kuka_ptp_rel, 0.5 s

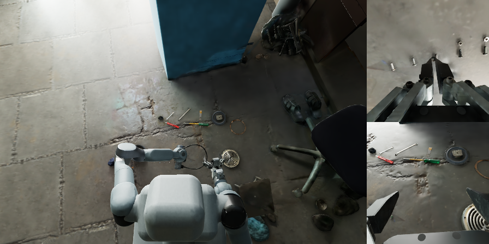R joints -115 72 28 122 11 -13 3, 296 -216 228, 80 11 -59, 14 -99 2, 101. L joints 15 -72 78 -82 52 -14 59, 283 7 26, 1 0 -100, 17 99 0, 6. Camera 77 -24 1554, 33 0 -94, 0 -100 0

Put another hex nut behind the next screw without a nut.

L: PTP_REL {A1 0.98, A2 0.44, A3 0.68, A4 0.06, A5 1.06, A6 0.78, A7 -0.82}
L: GRIP(2.4)
